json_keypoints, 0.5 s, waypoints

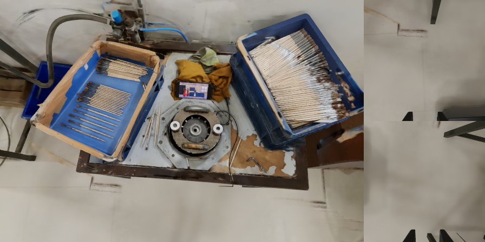R 513 41 303, 23 28 -93, 96 8 26, 17. L 587 378 281, 45 -2 -89, -5 -100 0, 17. Base. Camera 895 -92 886, 29 -1 -96, -1 -100 1
{"right": {"points": [484.9, 7.9, 415.1, 495.0, 39.7, 298.4, 530.5, 42.5, 308.0]}, "left": {"points": [532.3, 380.4, 387.7, 585.8, 359.4, 280.8, 587.8, 395.9, 280.8]}, "base": [0.0, 0.0, 0.000]}

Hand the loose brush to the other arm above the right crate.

{"right": {"points": [484.7, 8.3, 415.1, 494.7, 40.2, 298.3, 530.4, 43.0, 308.0]}, "left": {"points": [532.1, 382.4, 386.9, 585.4, 361.6, 279.8, 587.2, 397.8, 279.8]}, "base": [10.8, -7.7, -0.002]}
